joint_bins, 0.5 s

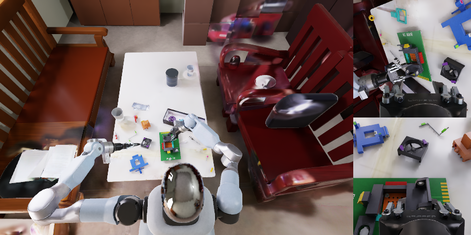R joints -1 72 -37 59 8 -22 -65, 552 57 51, -5 55 -83, 100 8 0, 46. L joints 131 1 -81 -103 68 -40 -22, 432 268 210, 36 -72 -60, 21 69 -69, 62. Camera -90 32 1383, 53 -3 -85, -3 -100 2

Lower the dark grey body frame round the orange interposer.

114 123 141 115 142 163 131 2 128 128 128 128 128 128 128 154
